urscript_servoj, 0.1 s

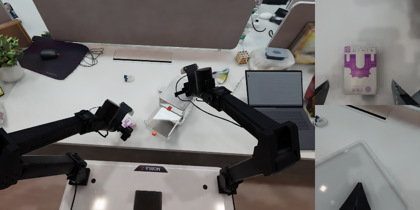R joints 25 83 58 -14 0 -1, 389 -127 168, 70 33 -64, 43 -90 0, 0. L joints -35 63 31 -25 -1 3, 221 152 56, 40 -30 -86, -60 -80 0, 79. Camera -164 -14 828, 55 1 -83, 5 -100 2
servoj([0.4323, 1.4462, 1.0183, -0.2369, 0.0017, -0.0193]) # right
rq_move(255) # right
servoj([-0.6187, 1.1059, 0.5394, -0.4420, -0.0230, 0.0508]) # left
rq_move(26) # left

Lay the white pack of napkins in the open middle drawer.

servoj([0.4356, 1.4522, 1.0248, -0.2649, 0.0093, -0.0138]) # right
servoj([-0.6189, 1.1779, 0.5050, -0.3291, -0.0270, 0.0355]) # left
rq_move(24) # left
